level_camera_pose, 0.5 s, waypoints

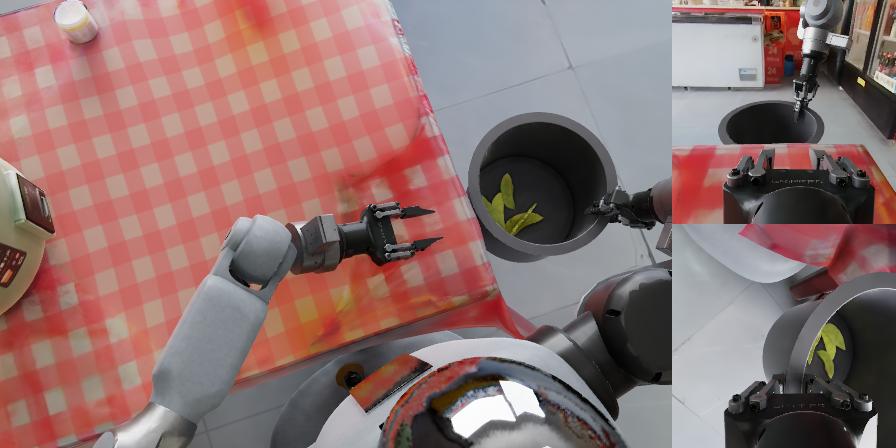R 448 1340 313, -32 94 12, -87 -34 36, 19. L 152 1208 264, 89 40 23, 26 -1 -97, 42. Camera 1256, 0 98 22, 100 0 0
R612835328468594512413466536019 L538802316589540523526499403042

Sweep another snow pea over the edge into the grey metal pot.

R614818332468594513413466537000 L524794308586541530534499406053
